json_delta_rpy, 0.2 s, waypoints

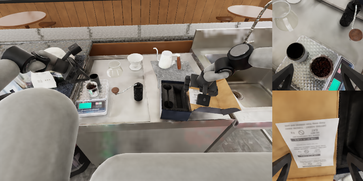R 493 -211 87, 22 2 -97, 25 96 8, 87. L 548 303 164, 40 -57 -71, -82 -58 0, 73. Base. Camera 61 59 550, 70 1 -72, 0 -100 -2

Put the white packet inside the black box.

{"right": {"position": {"x": -1.7, "y": 4.1, "z": -2.6}, "rotation": {"roll": 0.1, "pitch": 0.0, "yaw": 0.2}, "grip": 0.91}, "left": {"position": {"x": 0.1, "y": -0.1, "z": 0.0}, "rotation": {"roll": -0.1, "pitch": -0.4, "yaw": 0.3}, "grip": 0.83}}
